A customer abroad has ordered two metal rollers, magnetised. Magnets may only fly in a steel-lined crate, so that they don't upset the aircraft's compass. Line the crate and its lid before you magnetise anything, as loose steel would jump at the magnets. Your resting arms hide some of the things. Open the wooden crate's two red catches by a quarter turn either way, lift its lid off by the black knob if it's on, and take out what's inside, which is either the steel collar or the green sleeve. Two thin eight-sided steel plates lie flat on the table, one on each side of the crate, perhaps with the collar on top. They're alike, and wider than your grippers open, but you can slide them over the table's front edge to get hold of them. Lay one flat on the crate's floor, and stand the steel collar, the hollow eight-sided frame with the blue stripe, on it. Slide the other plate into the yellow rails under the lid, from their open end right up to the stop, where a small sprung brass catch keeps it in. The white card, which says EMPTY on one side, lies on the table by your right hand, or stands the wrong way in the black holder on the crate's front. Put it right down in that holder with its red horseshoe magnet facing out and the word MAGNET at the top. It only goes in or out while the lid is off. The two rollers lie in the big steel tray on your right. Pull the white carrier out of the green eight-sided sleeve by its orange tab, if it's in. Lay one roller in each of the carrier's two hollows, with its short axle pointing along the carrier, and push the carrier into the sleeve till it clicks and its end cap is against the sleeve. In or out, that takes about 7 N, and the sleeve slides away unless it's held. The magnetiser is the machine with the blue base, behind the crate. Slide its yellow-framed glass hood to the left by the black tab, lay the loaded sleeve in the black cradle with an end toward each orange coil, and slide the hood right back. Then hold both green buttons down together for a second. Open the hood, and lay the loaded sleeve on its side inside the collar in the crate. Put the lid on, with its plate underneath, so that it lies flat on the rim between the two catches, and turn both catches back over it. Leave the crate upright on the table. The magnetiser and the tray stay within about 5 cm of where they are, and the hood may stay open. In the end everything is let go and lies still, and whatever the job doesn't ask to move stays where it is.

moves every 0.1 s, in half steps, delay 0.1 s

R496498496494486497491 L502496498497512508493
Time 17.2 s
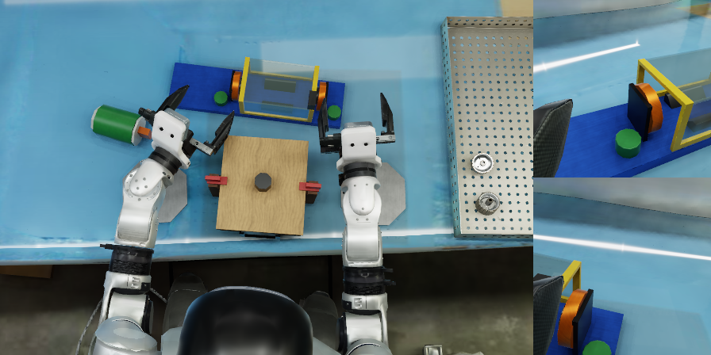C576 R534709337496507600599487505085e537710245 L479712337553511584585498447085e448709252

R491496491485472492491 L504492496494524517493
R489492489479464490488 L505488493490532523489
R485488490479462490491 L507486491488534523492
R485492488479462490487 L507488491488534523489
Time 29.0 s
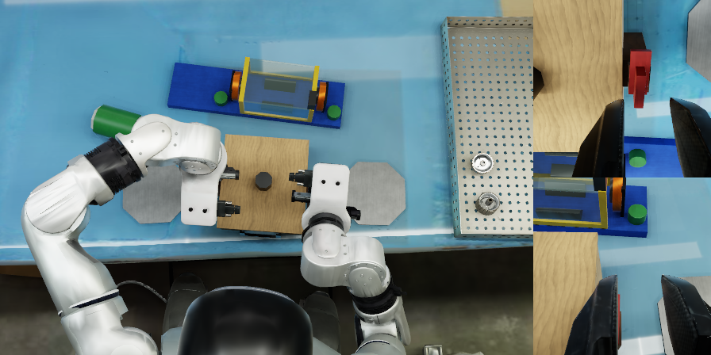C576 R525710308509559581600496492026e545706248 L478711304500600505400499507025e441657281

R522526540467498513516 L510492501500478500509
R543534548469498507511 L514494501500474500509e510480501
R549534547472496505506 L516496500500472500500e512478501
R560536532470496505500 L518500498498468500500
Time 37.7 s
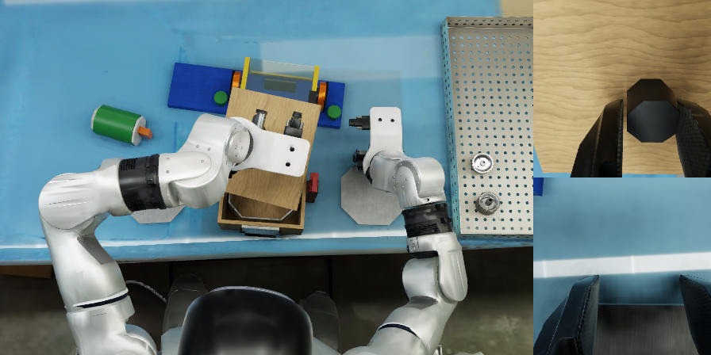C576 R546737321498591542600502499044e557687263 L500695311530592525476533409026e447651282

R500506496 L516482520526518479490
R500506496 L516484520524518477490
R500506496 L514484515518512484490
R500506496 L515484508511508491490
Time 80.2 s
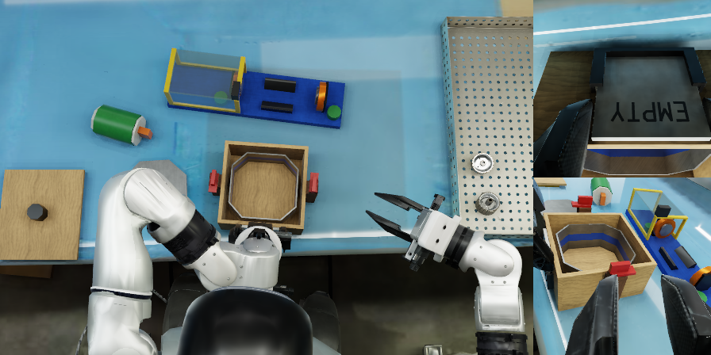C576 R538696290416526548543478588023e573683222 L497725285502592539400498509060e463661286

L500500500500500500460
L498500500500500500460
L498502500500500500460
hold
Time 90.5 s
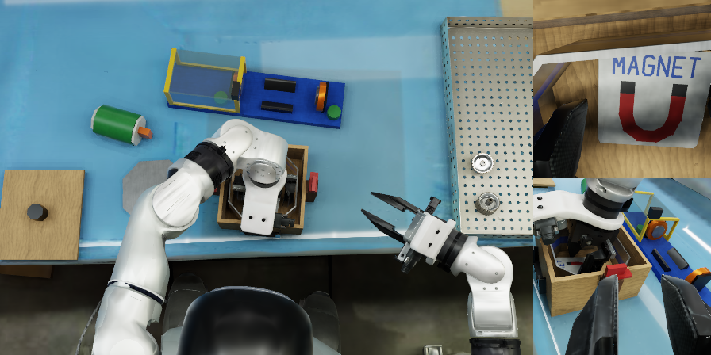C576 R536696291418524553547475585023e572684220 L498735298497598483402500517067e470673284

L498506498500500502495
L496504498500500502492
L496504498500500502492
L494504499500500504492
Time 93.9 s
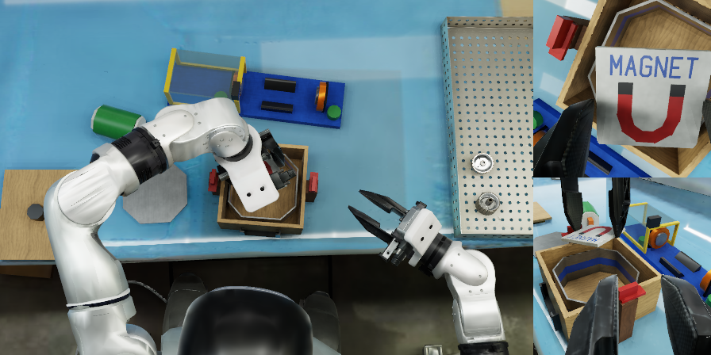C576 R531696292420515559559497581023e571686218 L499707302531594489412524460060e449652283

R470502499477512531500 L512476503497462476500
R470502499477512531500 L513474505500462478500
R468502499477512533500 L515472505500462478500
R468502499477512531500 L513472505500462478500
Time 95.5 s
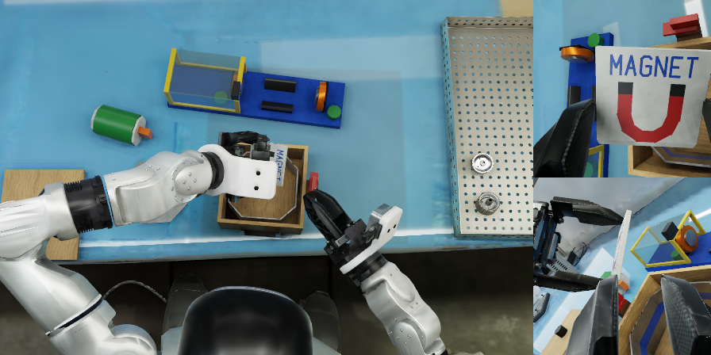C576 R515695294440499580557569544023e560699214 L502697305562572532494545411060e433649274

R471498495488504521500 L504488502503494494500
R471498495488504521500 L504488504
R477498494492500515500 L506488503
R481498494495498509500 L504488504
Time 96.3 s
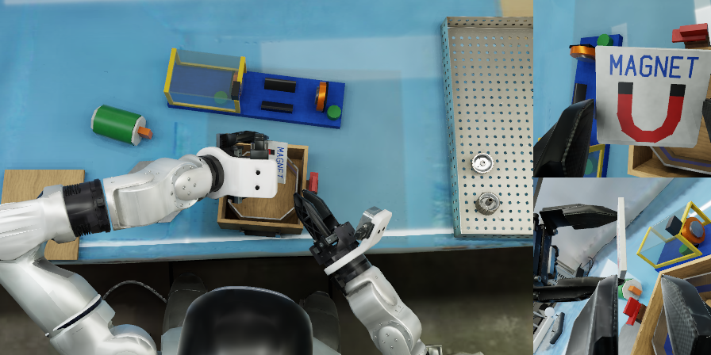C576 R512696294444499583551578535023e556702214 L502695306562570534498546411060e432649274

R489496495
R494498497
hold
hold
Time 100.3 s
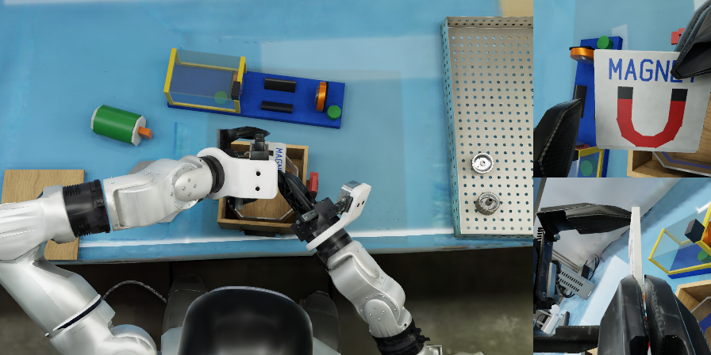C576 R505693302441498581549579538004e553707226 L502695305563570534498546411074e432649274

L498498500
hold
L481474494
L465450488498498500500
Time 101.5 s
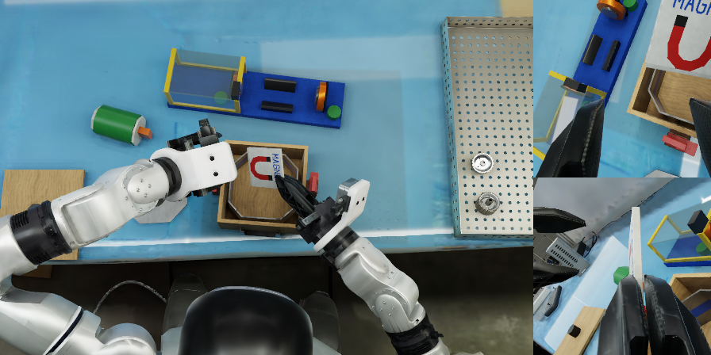C576 R504695300430504571555567550004e560702229 L485690307554571545530534411048e423647262

R494510479509468469496 L449552511481458492500
R496510480509470471496 L449554513481458492500
R498510480509470469496 L447552516483456492500
R498512482511470469496 L447550516483456492500
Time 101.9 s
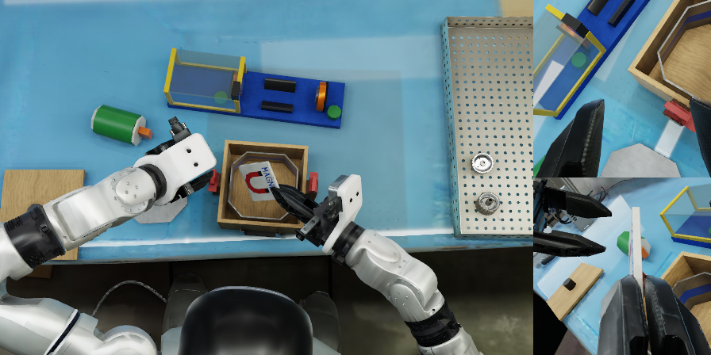C576 R502696295418515556554554565004e565696233 L477699309545574550553523418048e421650260

R500512482511470469496 L447550516483456492500
R500514482509472469496 L447554514481456492500
R500516482509472467496 L445556514481456492500
R500516482509472467496 L447562514483458492500
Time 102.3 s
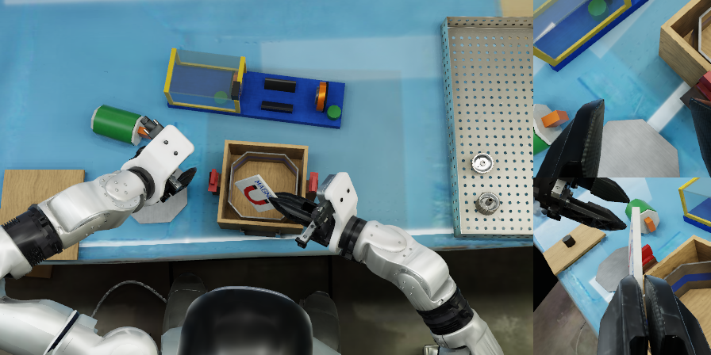C576 R502697292413525543550541577004e568691237 L469707311536577553572513431048e421652260

R500516484509472469496 L451568513485460494500
R503512490506482477496 L467550510489472495500
R503512492504484479496 L467550510489472495500
R505510489506482477496 L463560508487470495500
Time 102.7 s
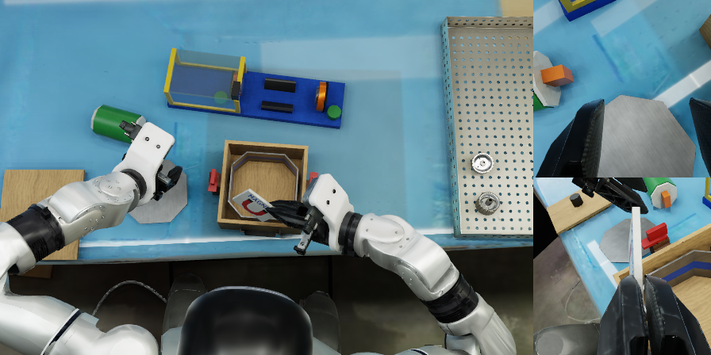C576 R501699289412537530542529586004e570687242 L462717313528580553585505447048e420655261

R503508492508482479496 L464558506487472495500e499534508
R505510489507480475496 L477532506494484499500e496526500
R503512488509476471496 L493502509502494498500
R503512486511472467496 L503492508
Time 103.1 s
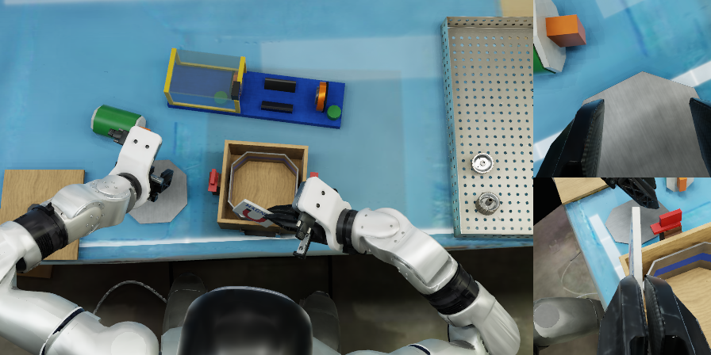C576 R500700286415549519531518593004e570683247 L457725314523583551591500459048e420660263

R504516483511472467496
R506516483511472467496
R506514485511474467496
R505524491507478471496
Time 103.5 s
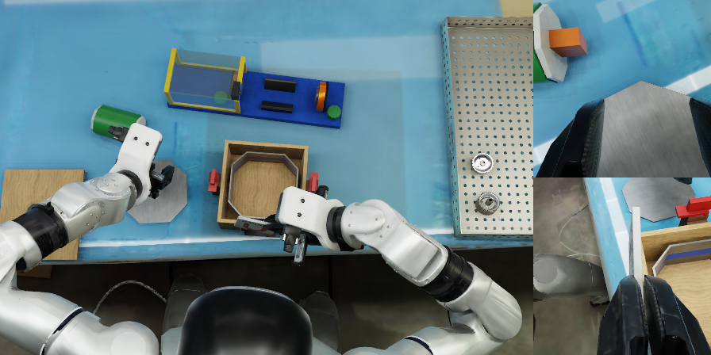C576 R500702283422562508517508598004e569679253 L457725314523582552591500460048e420660263

R506532497506484477496
R504526504503492488496
R505518512503498494496
R501514514
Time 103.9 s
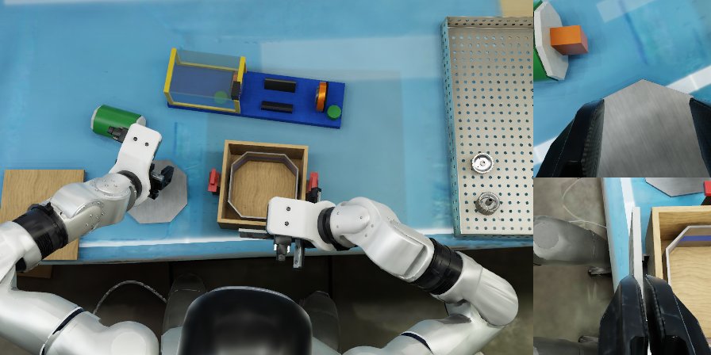C576 R500707281430571501506505600004e567677256 L457725314523582552592500460048e420660262

R502516516
R503514514
R503512514
R503512514
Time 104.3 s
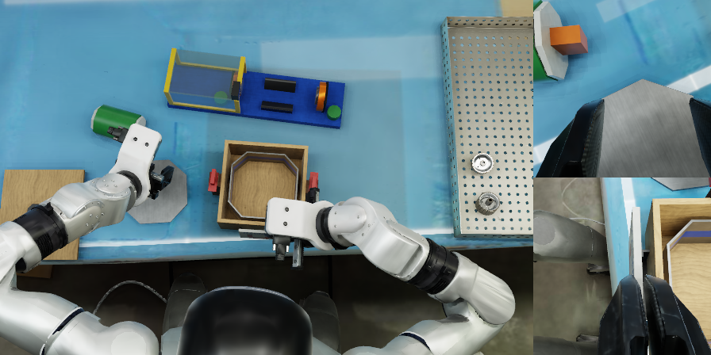C576 R500710281430571501506504600004e567679256 L457725314523582552592500460048e420660262

R502514516
R501508514
R503502512
R503498510 Le498510496
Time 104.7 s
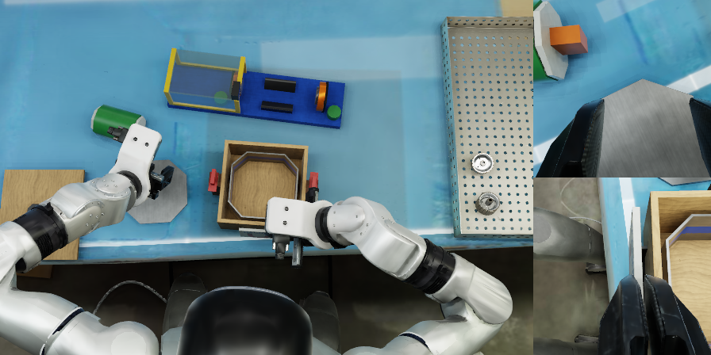C576 R500712282430571502506504600004e567680255 L457725314523582552592500460048e420660262

R503498510 Le498510496
R503498510 L500494504
R503496510 L503492508
R503496510
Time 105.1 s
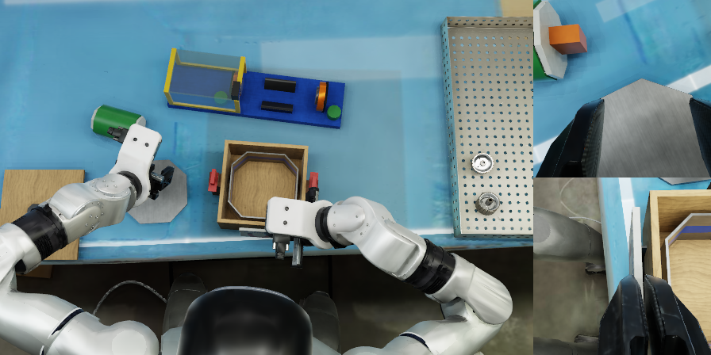C576 R500713282430571502507504600004e567680255 L457725314523582552592499460048e420661262

R503496508
R501496506
hold
hold
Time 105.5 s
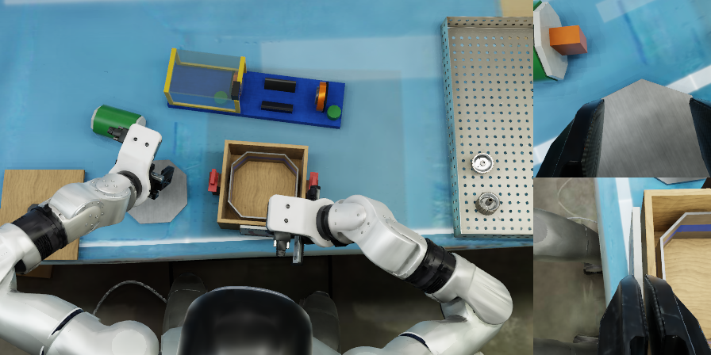C576 R501712283430571503508504600004e567680255 L457725314523582552591500460048e420661262

hold
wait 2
R500502502502502500496 L508514515488500505500
R500504504 L515526529479500510500
R500504504 L509522525483498508500
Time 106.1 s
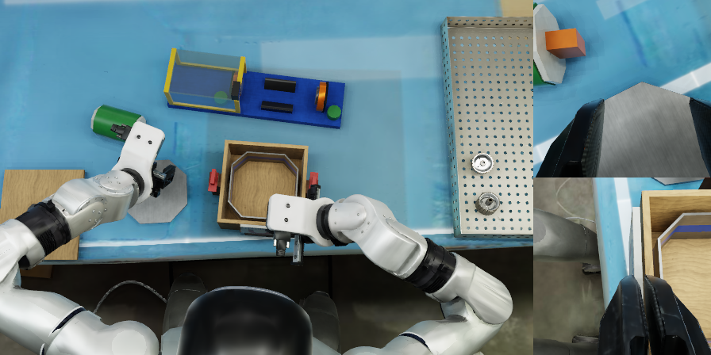C576 R501712284430571504508503600004e567680255 L459727316522584549591500458048e421662264

R500506504502500500496 L496524519485496508500
R500506504 L497526514486496505500
R498508500502500498496 L505520512488498503500
R500512498 L497516508494496503500e507524507
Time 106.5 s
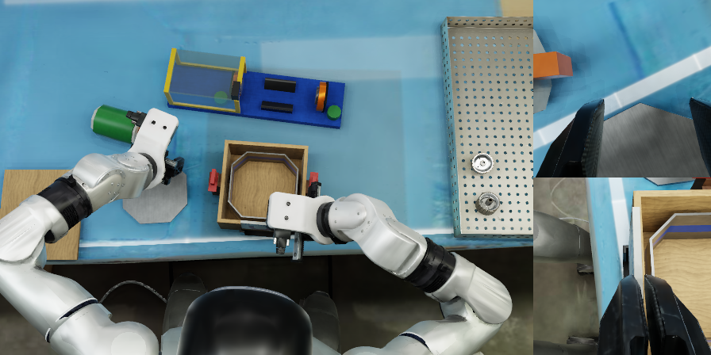C576 R501712285430571505509501600004e567680255 L460732319518589541591501459048e426665271

R500516498 L498516504e502528500
R500514498 L503510508
R500516498 L501500514
R502518498 L501504508
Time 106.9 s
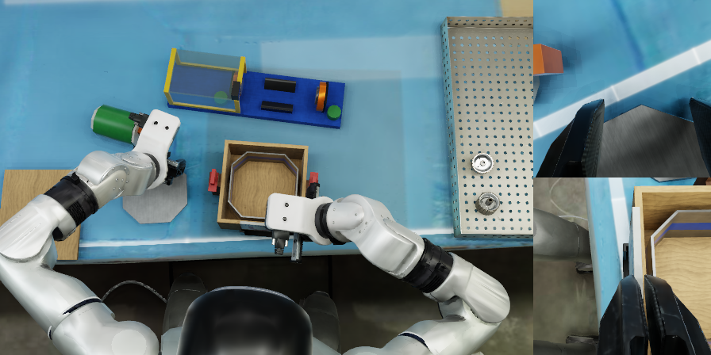C576 R501714285431572506509501600004e566681255 L460735319517591538592499460048e427669272

R502516498 L500506504
R500516498 L500506504
R500518498 L502508502e500518496
R500516498 L502506502e499520494
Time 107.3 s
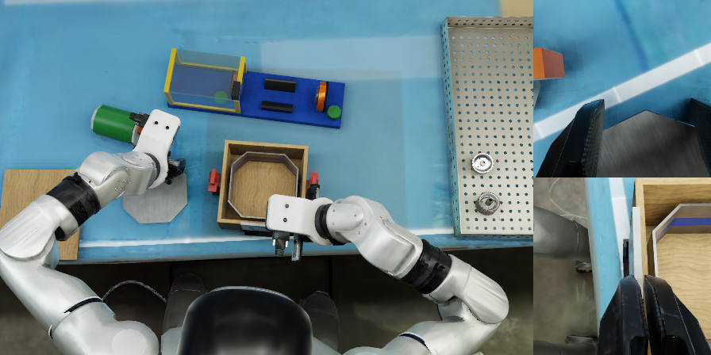C576 R501716285431572505509501600004e566682255 L460736320517590539592500460048e428670272

R500512498
R500508498 L502502496
R500506498 L502502496
R502504498 L502504496
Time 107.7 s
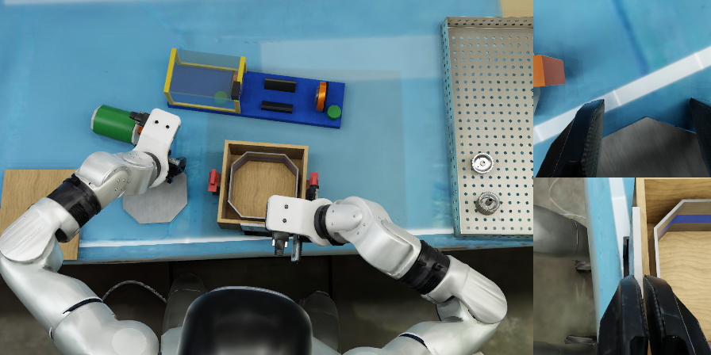C576 R501717285431572505509501600004e566682255 L460737320517590540592500460048e428673271

R502504498 L502504496
R502504498 L500502496
R500502498 L500502496
L500502496
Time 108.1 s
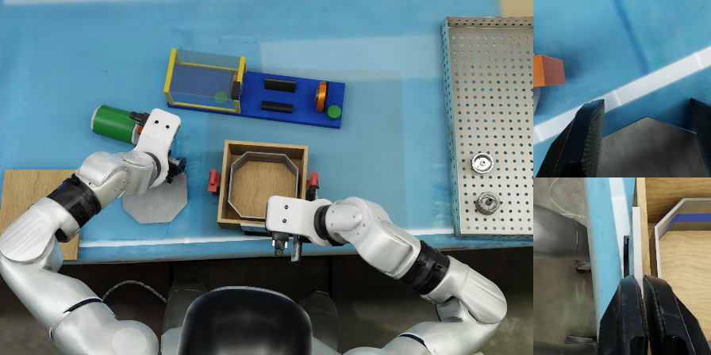C576 R501718285431572505509501600004e566682254 L460737320517590540592500460048e427672271

L500502496
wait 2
L494502485
L487502471
L486500461
L486500459
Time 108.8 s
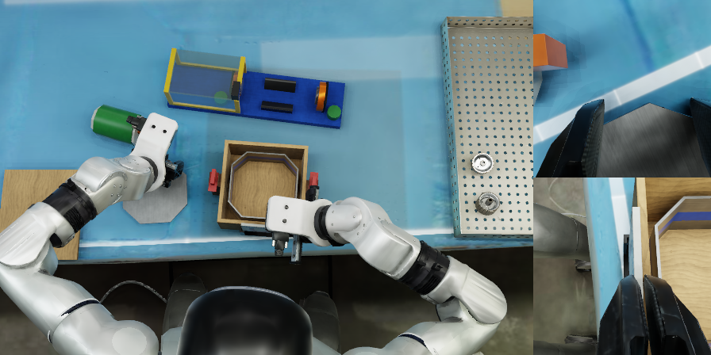C576 R501718285431572505509501600004e566682254 L458737318517590541592501460048e426672269

L490502461
L488504461
L488502459e479502468
L487502457e478500466
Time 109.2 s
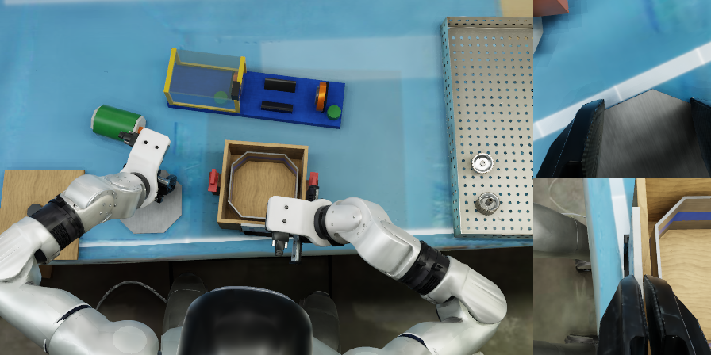C576 R501718285431572505509501600004e566682254 L456737312517589541592500461048e422670264

L485500457
L485500455
L485502457
L488504459
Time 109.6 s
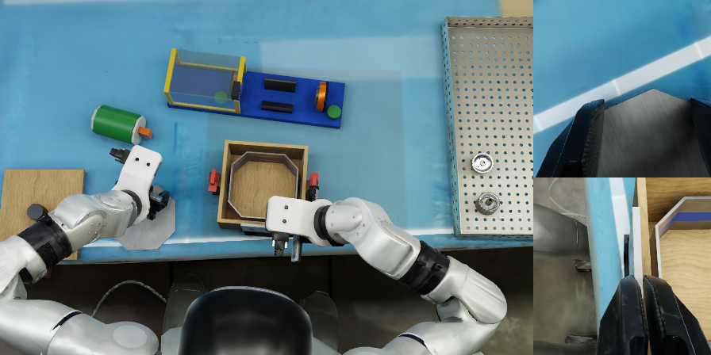C576 R501718285431572505509501600004e566682254 L453736304517590540592500461048e418669258

L488504461
L490506465
L491508471
L494508481
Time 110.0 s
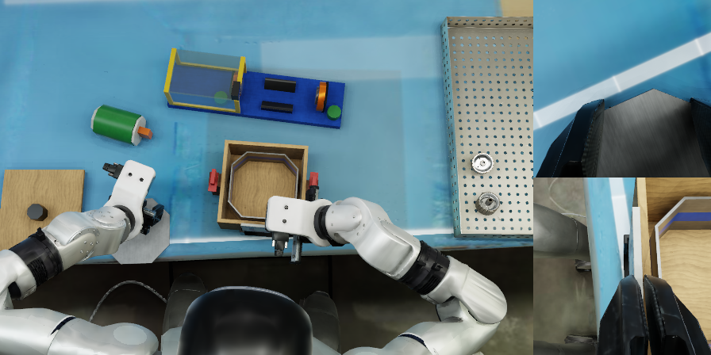C576 R501718285431572505509501600004e566682254 L451737299518589542592500461048e416666255

L494508479
L491506475
L489506471
L489506471
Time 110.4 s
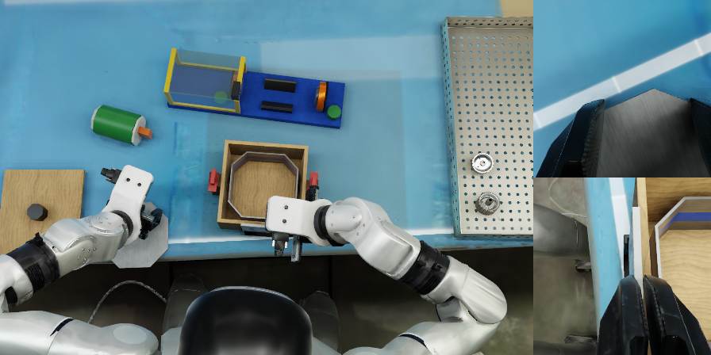C576 R501718285431572505509501600004e566682254 L450736297518589542592500461048e416665253

L491506473
L494506479
L494508485
L495508488
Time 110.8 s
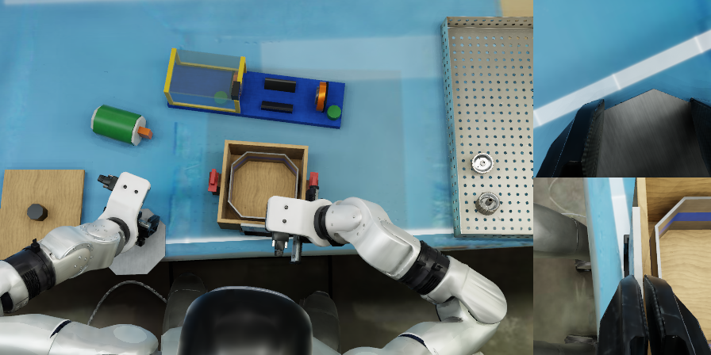C576 R501718285431572505509501600004e566682254 L449737295518589542592500461048e415664252

L495506488
L500500500500500500500
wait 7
R500500500500500500514 L500488504496500502500
R500500500500500500508 L503476508494500503500
L503462508
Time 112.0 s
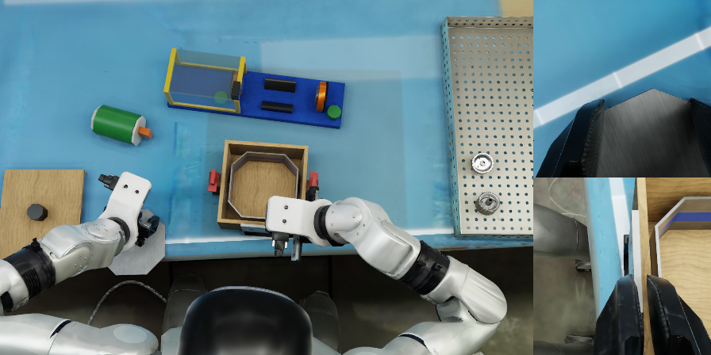C576 R501718285431572505509501600013e566682254 L450736294517591538591500459048e415663252

L501450510
L504460483519504504500
R500498500 L510472459533508507500
R502482500500498500500 L516478446545514507492
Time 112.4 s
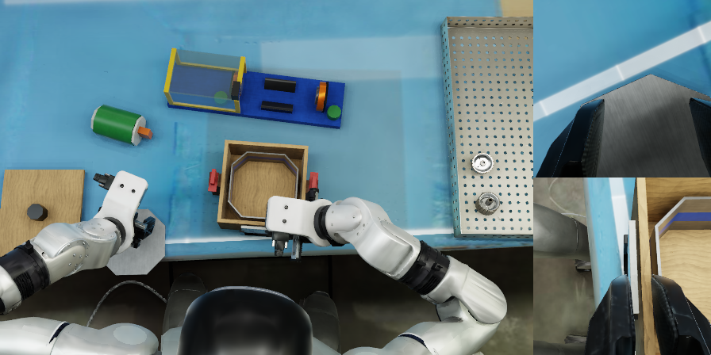C576 R501718285431572505509501600012e566682255 L448731291514591540591504459048e415659250

R502468500500498498500 L523474447551516505492
R504466502503490490500 L523474447551516505492
R510474503504482481500 L522474445551516505495
R515486505505476475500 L519476450549516507493
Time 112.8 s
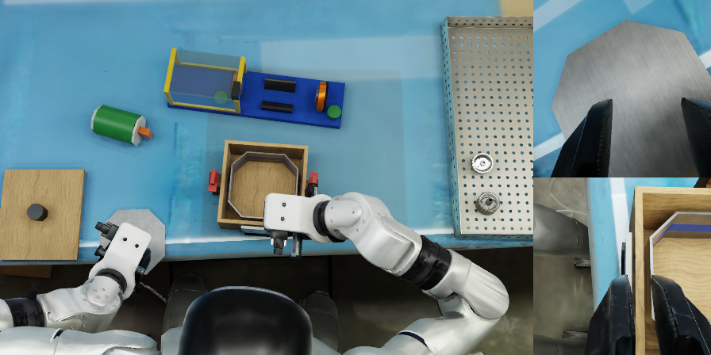C576 R500713285433574504504498600012e566679257 L448730279511579560587522455037e415657245

R519498506505474471500 L517480452545516509495
R519502510505474469500 L508486459540514518500
R517502510505474469500 L504492461536514520500
R517504512507474471500 L499498468533512527500
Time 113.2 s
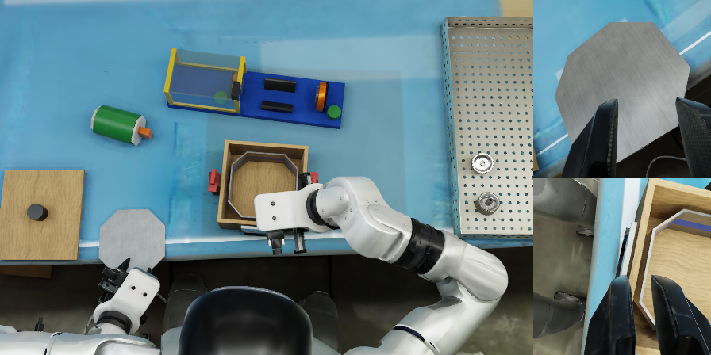C576 R502710286446584496485495599012e563672263 L450729272511562578580541456032e413665241

R517506512507474471500 L495502472529512529500
R517510512509472471500 L494504481526510534500
R517514512509472471500 L492508485524508536500
R518520514509472469500 L492510485524506536500e508540461
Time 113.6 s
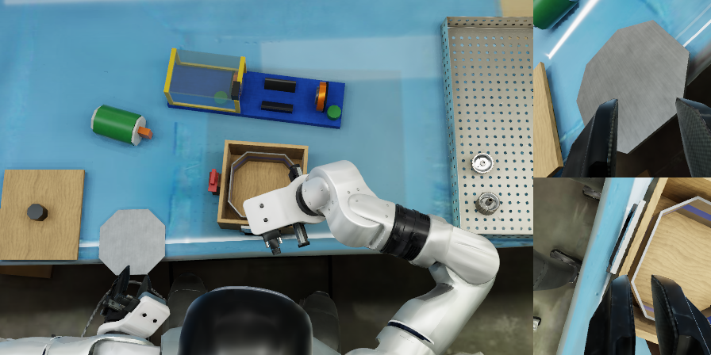C576 R505710287462592492466494594012e559667268 L449729269506548588567563461032e414674237

R518522514509472469500 L492512485522506536500e509536455
R518524516509472469500 L491508491526508537500
R518524516509472471500 L494504499528510537500
R518524518509472471500 L493508489524508536500
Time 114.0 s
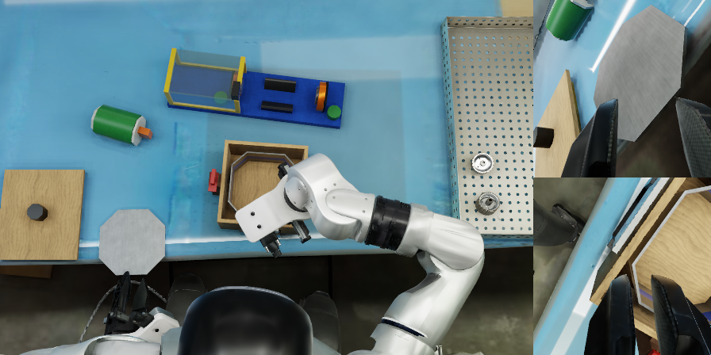C576 R507714288481598491448498585012e555664271 L448732267500535594549581469032e416682231

R518524518511472471500 L492510485522508536500e518528460
R514516515508484481500e481478510 L492512485522508536500e521526454
R509508511505494489500e490476505 L495510488524508536500
R507504505 L497508492524510536500
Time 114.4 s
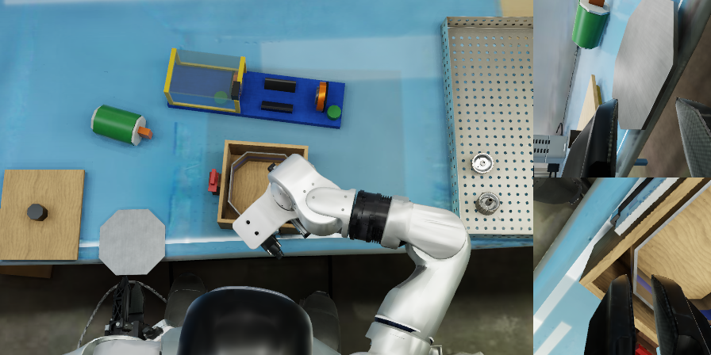C576 R509717290496600495435502576012e550663274 L446735266497521598528594480032e419687225

R506504501 L497508486522510534500
R502500504 L499506488514508523500e519514472
R501498506 L499508488514506521500e521514468
R501498506 L501508488517508524500
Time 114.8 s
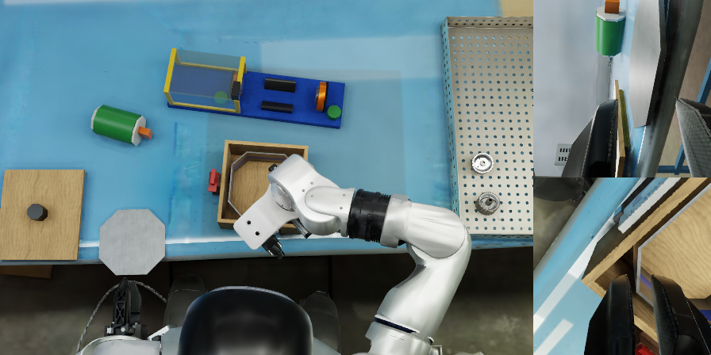C576 R509718290498600494435503576012e550661274 L444736266498508600508599492032e423692222

R500498504 L503508490514508519500
Re498488500 L503502490507506509500
Re498488500 L505500489e505498485
L507500491e505496485
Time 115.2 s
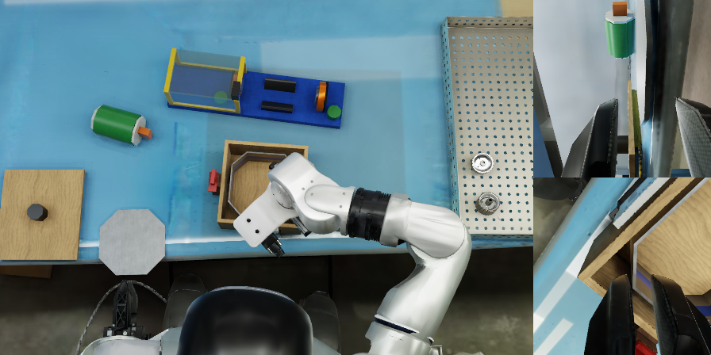C576 R509717291497600495435502576012e550660274 L443737266500500600496600500032e425694220

L509502491
L509502491
L507502491
L505500491
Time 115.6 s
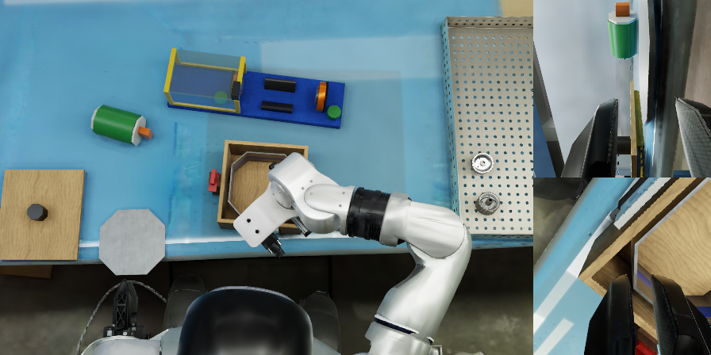C576 R509717291498600495435503576012e550660274 L443737265500500600496600500032e426694218

L504500496
hold
hold
hold
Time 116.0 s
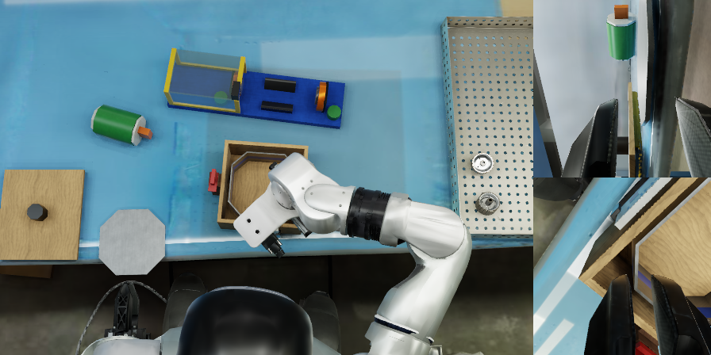C576 R509718291498600494436503576012e550660274 L444737265501500600497600500032e426694218

hold
R500512500 L500500518
R500526500 L500500534
R500524500 L499500530
R500524500 L495498529e501498494
R498524500 L493500531e503500492
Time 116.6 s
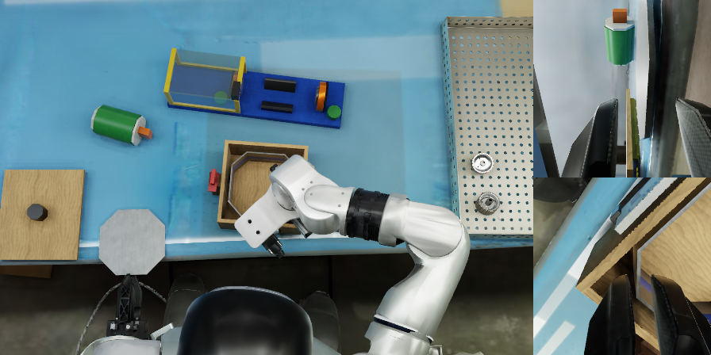C576 R510721291497600494436503577012e549661274 L445738268501501600498600499032e426694219

R498524498 L498494534
R498516500 L499496526
R498516500 L499496514
R496518502 L497496508
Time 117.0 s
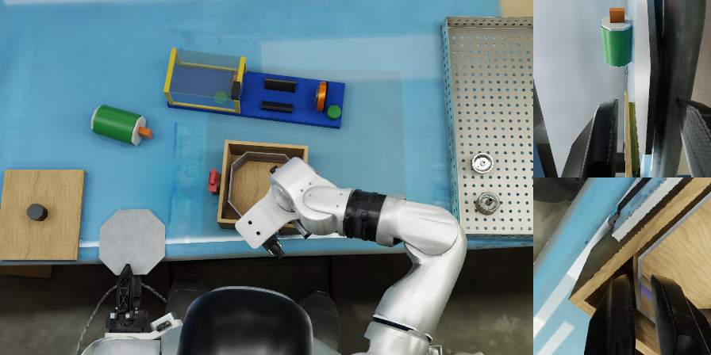C576 R510724291497600494436503577012e549663274 L444738272501502600498600498032e426694219

R496518502 L497496506
R496518502 L499496506e505500487
R494518503 L499496506e506500485
R494518503 L498496504
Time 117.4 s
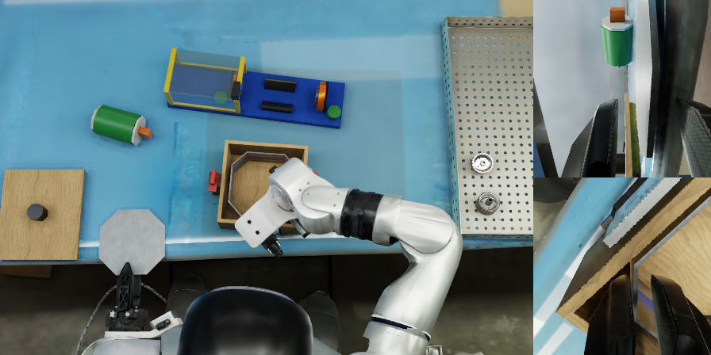C576 R509726292497600494436503577012e548664275 L444737273500501600498600499032e426694218

R496512500
R498506498
R498504498
R498504498
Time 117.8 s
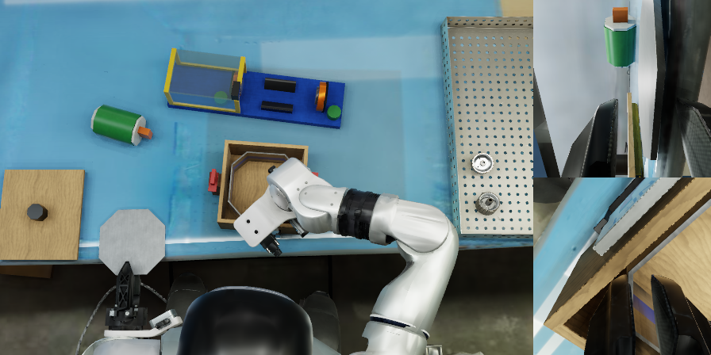C576 R509728292497600494436503577012e548665275 L444737273501500600498600500032e427694217

R498504498
R498504496
hold
R500500498500500500488 L500502500500500500469
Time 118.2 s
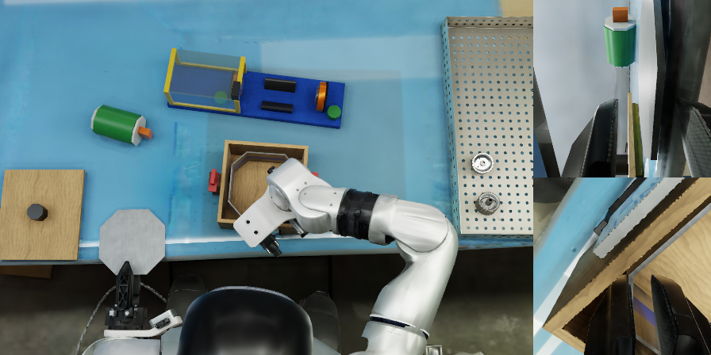C576 R509728292497600494436503577012e548666275 L444737273501501600498600499032e427694217

R500500500500500500488 L500502500500500500469
L500500500500500500484
hold
hold
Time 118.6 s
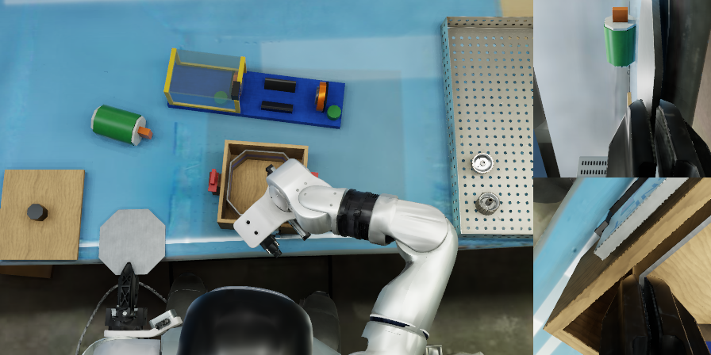C576 R509728292498600494436503577003e548666275 L444737273501501600498600499004e427694217

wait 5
R500490498
R500480498
R502470498
R500462498
R498442502 L500476500
R496426502 L500452500
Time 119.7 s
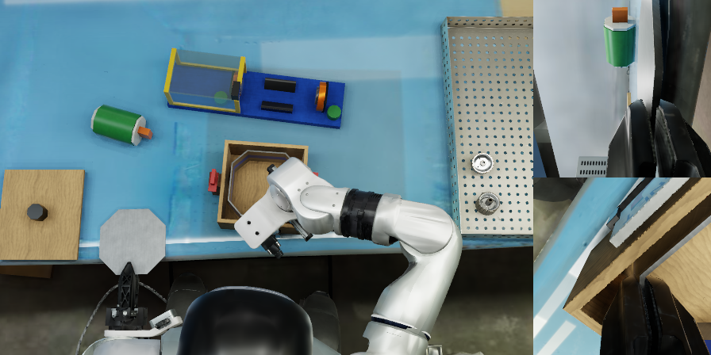C576 R509724291499600493436504577002e548663275 L444737273501501600498600499004e426694217

R496416502 L507430513502504502498e476456484
R496414500 L515414533508508501498e475458495
R496412500 L533404563511518505498
R498412500 L543400582509526509498
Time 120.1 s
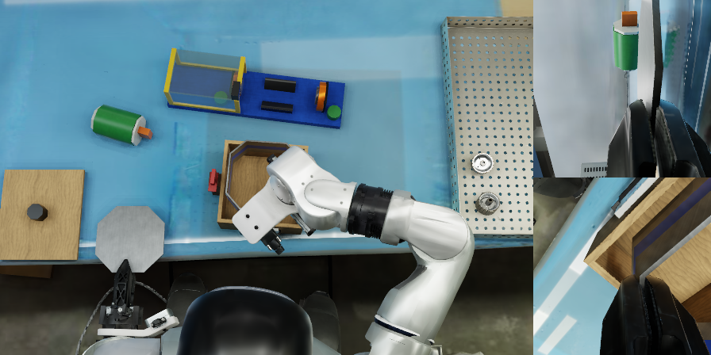C576 R509711291499600494436504577002e550656273 L445729275504507600496600493004e422687216

R520438498e520452476 L545408582509526507498
R542462500e535462466 L540418572509522505498
R560482496 L533428565507520505498
R539492492 L525442548508514503498
